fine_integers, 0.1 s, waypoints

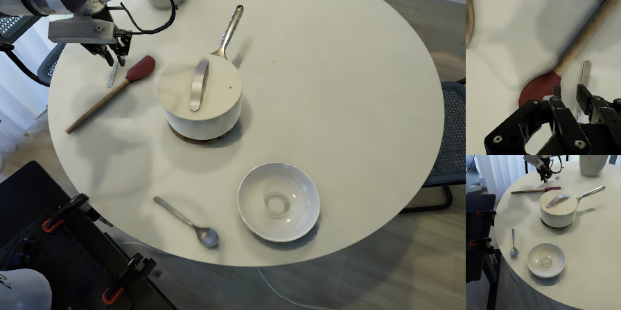R 515 292 82, 1 -2 -100, -61 79 -2, 23. Camera 273 -321 671, 35 30 -89, 65 -76 0
51532,29207,8233,-10056,29708,-286,2262

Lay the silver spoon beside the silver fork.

49023,26187,8994,-11152,29388,15,2182
